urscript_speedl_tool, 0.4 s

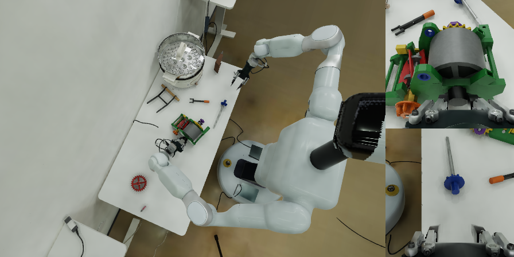R 280 1268 590, -43 76 -48, -85 -17 49, 48. L -54 1285 234, 45 71 54, 72 7 -69, 28. Camera 1336, 0 97 23, 100 0 0

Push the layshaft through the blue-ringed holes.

speedl(in_tool([-0.012, -0.003, 0.019, 0.00, -0.01, -0.02]), a=5) # right
rq_move(117) # right
speedl(in_tool([0.000, 0.000, 0.000, 0.00, 0.00, 0.00]), a=5) # left
rq_move(255) # left
